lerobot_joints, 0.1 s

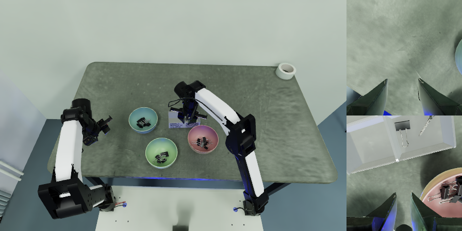R joints 38 128 121 -79 -3 50, 357 -25 105, -1 7 -100, -21 -97 -7, 14. L joints 13 69 64 -69 4 -29, 238 345 163, 24 0 -97, 65 -74 16, 35. Camera -162 34 922, 56 0 -83, 2 -100 1
{"right_j1.pos": 37.6, "right_j2.pos": 127.7, "right_j3.pos": 121.0, "right_j4.pos": -79.0, "right_j5.pos": -2.8, "right_j6.pos": 49.5, "right_grip.pos": 16, "left_j1.pos": 13.3, "left_j2.pos": 69.2, "left_j3.pos": 63.9, "left_j4.pos": -69.4, "left_j5.pos": 3.7, "left_j6.pos": -29.0, "left_grip.pos": 40}

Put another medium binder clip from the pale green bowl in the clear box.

{"right_j1.pos": 42.2, "right_j2.pos": 123.7, "right_j3.pos": 114.2, "right_j4.pos": -74.7, "right_j5.pos": -1.2, "right_j6.pos": 44.9, "right_grip.pos": 22, "left_j1.pos": 13.3, "left_j2.pos": 69.2, "left_j3.pos": 63.9, "left_j4.pos": -69.4, "left_j5.pos": 3.7, "left_j6.pos": -29.0, "left_grip.pos": 39}
